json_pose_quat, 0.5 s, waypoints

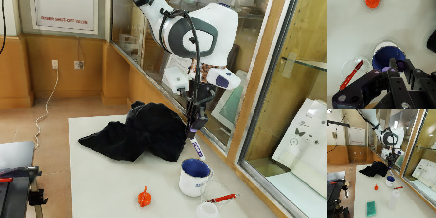R 632 2 223, -5 4 -100, 29 96 3, 18. Camera 284 -464 545, 43 81 -41, 90 -42 12
{"arm": {"position": [0.632, 0.002, 0.223], "rotation": [0.027, -0.145, -0.989, -0.018], "gripper": 0.018}}

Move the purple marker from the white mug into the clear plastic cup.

{"arm": {"position": [0.657, -0.062, 0.216], "rotation": [0.079, -0.206, -0.975, -0.016], "gripper": 0.000}}
